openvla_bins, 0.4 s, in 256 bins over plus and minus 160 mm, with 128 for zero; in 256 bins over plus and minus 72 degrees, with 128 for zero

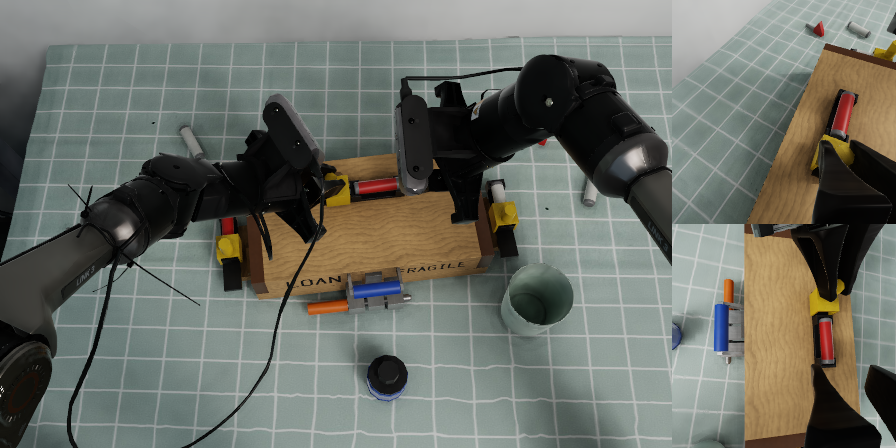R 86 -57 763, -47 22 85, -12 -98 18, 32. L -8 -51 814, 69 -11 71, 49 80 -34, 15. Camera 849, -3 -38 -93

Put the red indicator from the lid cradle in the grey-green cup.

119 130 147 127 129 128 80 129 127 129 128 128 128 0
